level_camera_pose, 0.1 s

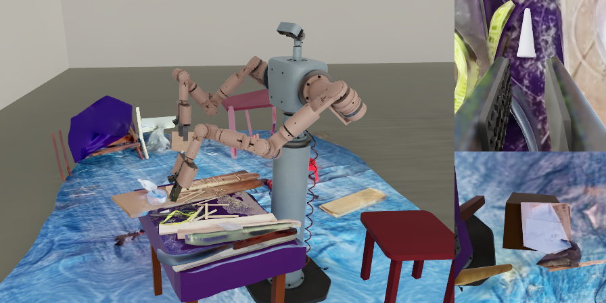R -239 696 2147, -4 100 -2, -35 0 94, 82. L -236 809 1632, -39 92 -6, -41 -12 90, 17. Camera 882, 0 34 94, 100 0 0
R440674787496600498465500594082 L441702658461592494459488590017

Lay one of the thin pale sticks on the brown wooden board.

L454703667476597498451490587017
